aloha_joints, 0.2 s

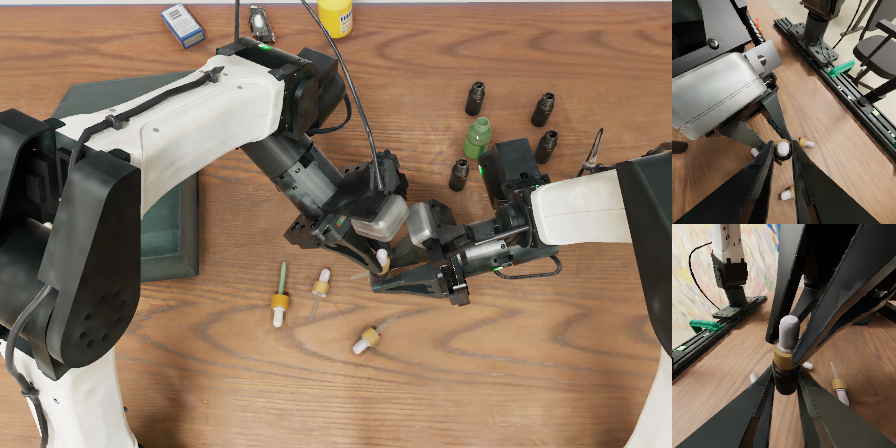R joints 15 113 48 -17 -77 -81, 247 -12 86, -22 95 -23, 97 23 -2, 22. L joints -25 114 84 -70 48 97, 251 -7 131, -43 -62 -65, -86 50 9, 19. Camera 6 -4 711, 44 7 -90, 5 -100 -5
[-0.434, 1.996, 1.459, -1.219, 0.844, 1.701, 0.20, 0.266, 1.970, 0.846, -0.302, -1.337, -1.408, 0.24]

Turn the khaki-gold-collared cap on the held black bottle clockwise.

[-0.447, 2.073, 1.562, -1.332, 0.815, 1.935, 0.45, 0.264, 1.970, 0.853, -0.312, -1.316, -1.414, 0.11]
